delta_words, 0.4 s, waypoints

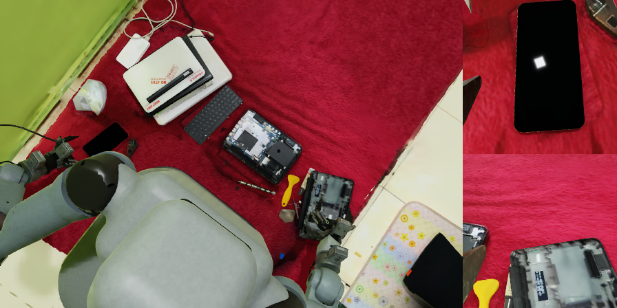R 352 1177 -124, 29 60 74, 93 2 -37, 101. L -547 1287 73, 47 79 38, 63 0 -78, 100. Camera 1384, 0 100 4, 100 0 0

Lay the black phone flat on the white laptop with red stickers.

L right 37 down 67 away 27 tipaway 0 open 1
